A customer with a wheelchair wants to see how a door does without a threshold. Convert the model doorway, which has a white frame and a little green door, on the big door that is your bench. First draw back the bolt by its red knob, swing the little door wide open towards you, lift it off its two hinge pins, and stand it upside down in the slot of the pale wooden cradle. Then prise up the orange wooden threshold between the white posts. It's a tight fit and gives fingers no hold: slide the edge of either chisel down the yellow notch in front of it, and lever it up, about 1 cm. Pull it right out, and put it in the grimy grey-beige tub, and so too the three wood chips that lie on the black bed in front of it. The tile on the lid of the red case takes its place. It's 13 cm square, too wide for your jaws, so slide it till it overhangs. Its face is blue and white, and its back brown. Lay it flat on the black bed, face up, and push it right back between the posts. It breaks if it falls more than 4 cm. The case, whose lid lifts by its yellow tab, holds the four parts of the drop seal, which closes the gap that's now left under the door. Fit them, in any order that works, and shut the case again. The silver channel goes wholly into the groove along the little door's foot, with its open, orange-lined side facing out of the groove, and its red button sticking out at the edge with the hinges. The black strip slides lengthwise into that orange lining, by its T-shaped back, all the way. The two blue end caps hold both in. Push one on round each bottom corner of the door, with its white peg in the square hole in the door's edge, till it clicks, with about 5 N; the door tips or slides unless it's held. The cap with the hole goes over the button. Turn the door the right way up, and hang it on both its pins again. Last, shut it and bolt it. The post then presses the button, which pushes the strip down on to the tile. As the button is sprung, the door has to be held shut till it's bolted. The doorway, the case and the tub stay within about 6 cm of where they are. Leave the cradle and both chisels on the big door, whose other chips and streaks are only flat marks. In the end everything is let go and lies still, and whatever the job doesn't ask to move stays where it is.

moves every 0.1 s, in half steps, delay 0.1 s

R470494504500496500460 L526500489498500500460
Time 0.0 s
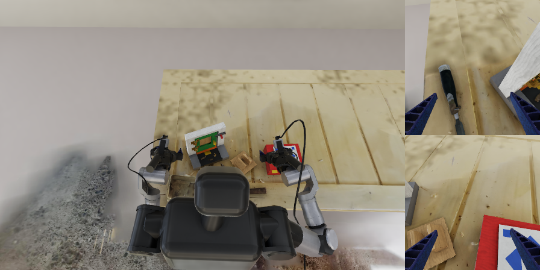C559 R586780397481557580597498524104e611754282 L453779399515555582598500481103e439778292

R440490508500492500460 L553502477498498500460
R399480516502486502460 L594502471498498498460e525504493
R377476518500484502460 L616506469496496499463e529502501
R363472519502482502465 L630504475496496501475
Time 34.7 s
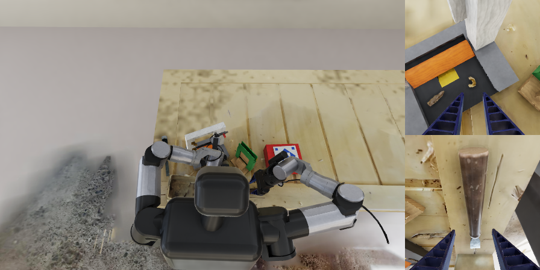C559 R560803348466594499504500400054e625709304 L514802398507581559599500488029e450717355

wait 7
L500516510
L500530520
L499538525
L499538525
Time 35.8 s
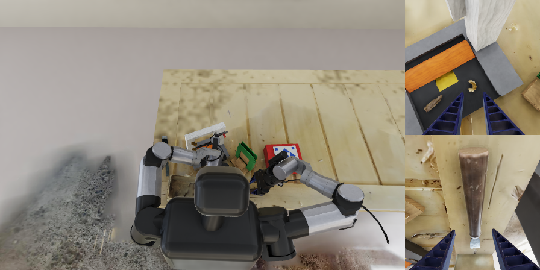C559 R560803348466594499504500400054e625709304 L514807401507581558599500488029e451720355

L499530516
L500522508
L502512502500498500471
L502504500500498500471
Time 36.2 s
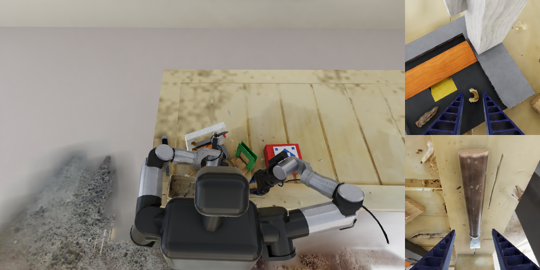C559 R560803348466594499504500400054e625709304 L514811403507581558599500489022e452722354

L500500500500500500484
L500500502500500500488
L500500502500500500488
L500500500500500500488
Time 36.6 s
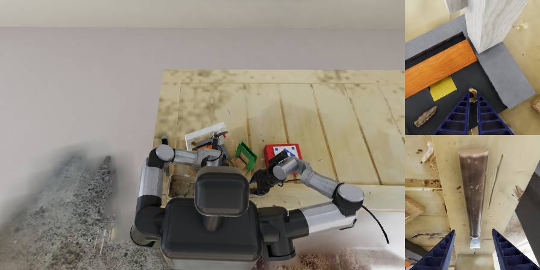C559 R560803348466594499504500400054e625709304 L514812403506581559599500489012e452722354

L502476487
L501454475
L506448476e480482504
L504456479e482488501
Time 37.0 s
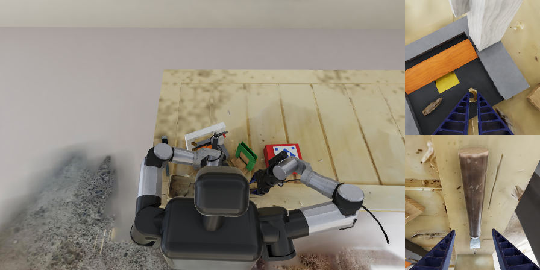C559 R560803348466594499504500400054e625709304 L514805400506581559599501489012e451720355

L504478487
L503492495
hold
hold
